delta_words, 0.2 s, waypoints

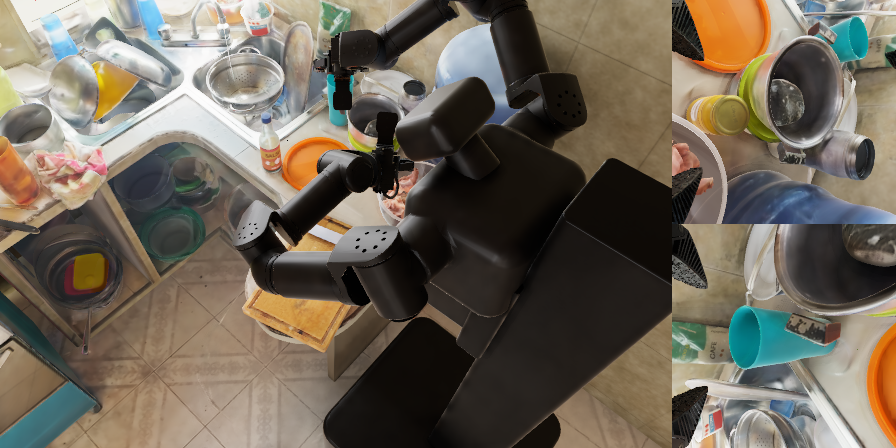R 12 1005 1232, -1 73 68, -100 0 -1, 90. L 125 1075 957, 9 67 74, 99 0 -12, 95. Camera 1222, 0 82 57, 100 0 0

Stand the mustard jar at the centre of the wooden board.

R right 0 L right 0 tipaway 0
